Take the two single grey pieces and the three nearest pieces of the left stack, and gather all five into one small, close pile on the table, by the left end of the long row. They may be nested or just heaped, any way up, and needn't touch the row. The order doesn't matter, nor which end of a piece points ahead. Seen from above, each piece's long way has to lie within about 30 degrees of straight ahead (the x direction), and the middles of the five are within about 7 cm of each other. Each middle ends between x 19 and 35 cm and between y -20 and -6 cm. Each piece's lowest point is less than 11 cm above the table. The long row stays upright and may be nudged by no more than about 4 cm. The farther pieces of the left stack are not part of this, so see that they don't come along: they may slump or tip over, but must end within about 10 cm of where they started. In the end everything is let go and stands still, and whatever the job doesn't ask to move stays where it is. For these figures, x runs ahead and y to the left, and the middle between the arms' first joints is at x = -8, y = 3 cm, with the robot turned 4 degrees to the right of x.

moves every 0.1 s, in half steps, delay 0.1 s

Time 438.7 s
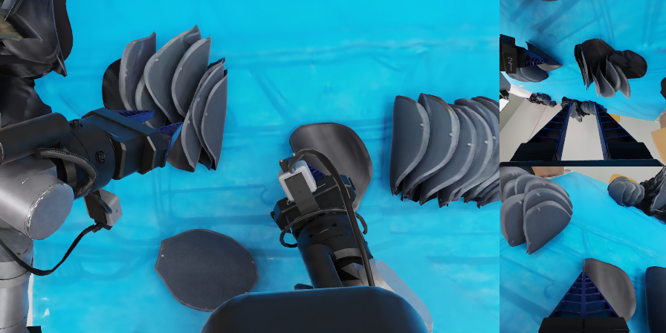C579 R521769307476557579589479542002e580722204 L475738314547579540413535534046e427719230

R504504498 L500496502495490493500e500500500
R504504498 Le490496499
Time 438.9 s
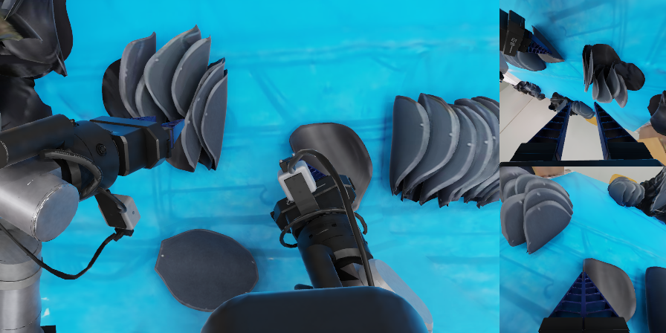C579 R521770307476557579588479542002e580722204 L475738314547578540412542521046e430720230

R504504498
R504504498
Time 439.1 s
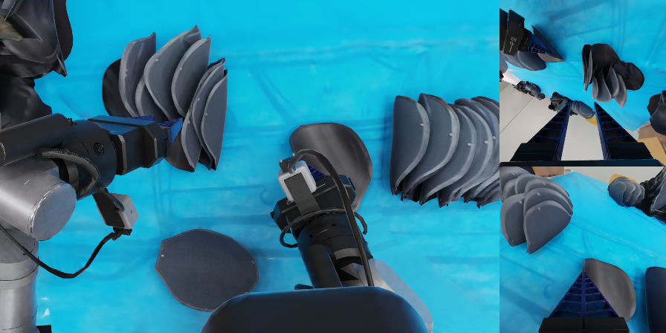C579 R521770307476557579588479542002e580722204 L475738314547579540412542521046e429720230

R504504498
R502504498
R502504500
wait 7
R502502498498502500540 L515524512
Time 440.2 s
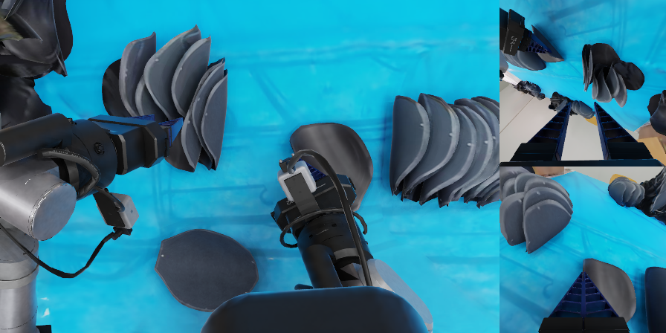C579 R522770307476557579588479542002e580722204 L475738314547578540412542521046e429720230

R502502498498502500540 L528548523
R494494501502500502539 L524542517
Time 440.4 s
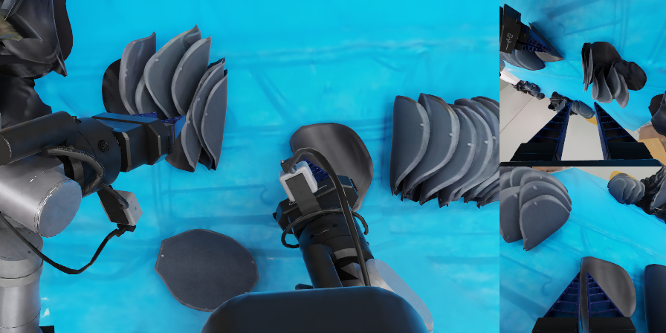C579 R523771306478558578588478541022e580722204 L477740316547578541412542521046e430720230

R490474501502486504519e543492527 L524542517e498500500
R490458499500472502506e577482547 L529552525e502500502
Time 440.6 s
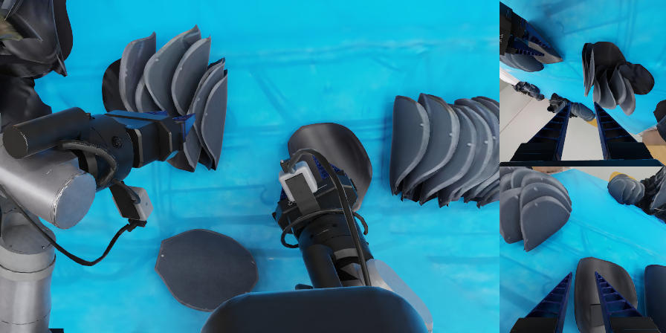C579 R522770306476558578588479543047e582721205 L480745318548578540412543521046e432720231

R495460506502480498500 L519540514
R492458503504480500500 L519534512
